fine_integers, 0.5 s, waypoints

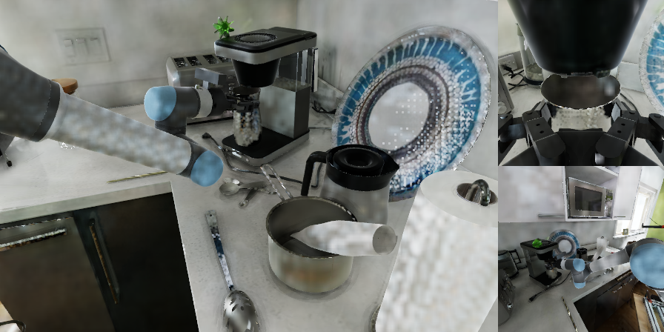R 718 474 181, 85 45 -26, 47 -88 0, 71. Camera 459 -420 534, 24 82 -52, 95 -30 -3
71824,47406,18050,-22183,-5473,-16951,7095

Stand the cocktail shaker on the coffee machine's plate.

75775,49668,16695,-22200,-5465,-16923,3077
